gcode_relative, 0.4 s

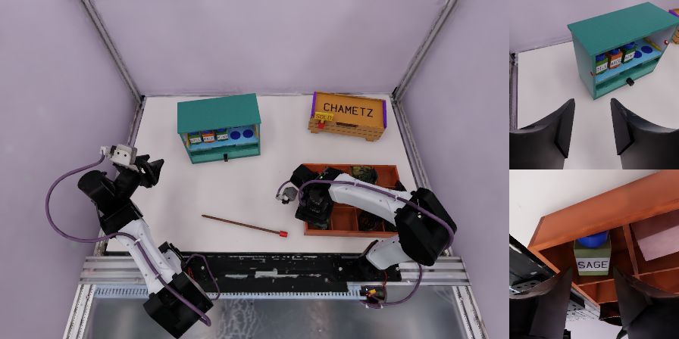R 155 -171 55, 1 0 -100, 93 -38 0, 52. L 267 350 258, 94 -33 -9, -33 -95 0, 45. Camera -159 29 954, 49 3 -87, 1 -100 -2

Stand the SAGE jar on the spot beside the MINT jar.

T1 G91 G1 X0.1 Y0.6 Z-4.4 A0.0 B0.0 C0.0 S53.2
